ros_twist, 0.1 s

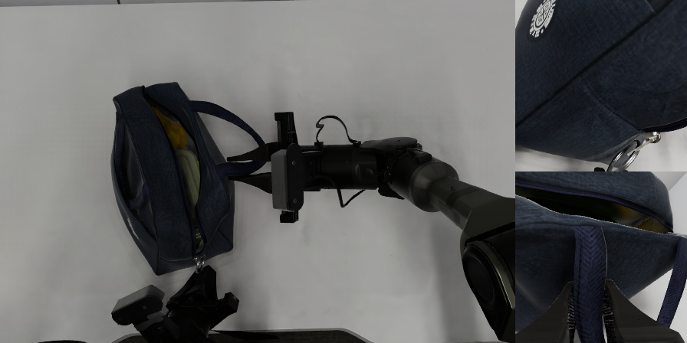R 338 1 134, 16 90 -40, 88 5 47, 15. L 212 53 49, 88 -18 -45, 13 -80 58, 5. Camera 11 -22 940, 37 0 -93, -1 -100 0

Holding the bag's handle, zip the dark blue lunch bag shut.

right_twist: {linear: {x: 0.000, y: 0.000, z: 0.000}, angular: {x: 0.00, y: 0.00, z: 0.00}}
right_gripper: {position: 0.009}
left_twist: {linear: {x: -0.058, y: 0.001, z: 0.032}, angular: {x: 0.00, y: 0.00, z: 0.00}}
left_gripper: {position: 0.000}
